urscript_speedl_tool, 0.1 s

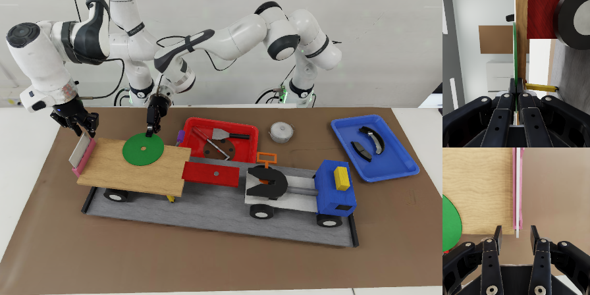R -418 655 520, 0 100 0, -99 0 11, 41. L -235 725 572, -10 2 -99, 0 100 2, 4. Camera 907, 3 81 58, 100 -3 0

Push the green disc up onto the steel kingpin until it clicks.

speedl(in_tool([0.000, 0.000, 0.000, 0.00, 0.00, 0.00]), a=5) # right
rq_move(137) # right
speedl(in_tool([0.000, 0.000, 0.000, 0.00, 0.00, 0.00]), a=5) # left
rq_move(255) # left
